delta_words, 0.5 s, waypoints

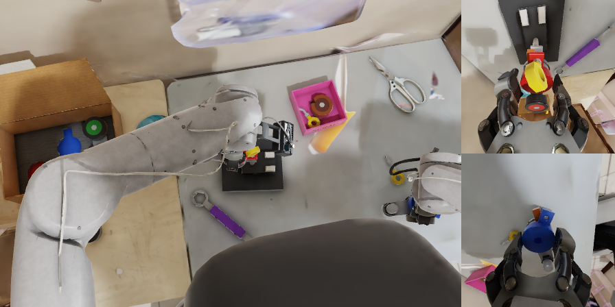R 439 1036 126, 24 97 -4, -13 -1 -99, 61. L 8 965 232, 1 100 0, -6 0 -100, 61. Camera 1088, 0 97 23, 100 0 0

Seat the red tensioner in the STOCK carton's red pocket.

R left 179 up 38 away 49 ccw 13 close 41 L left 191 up 37 near 11 cw 30 close 41
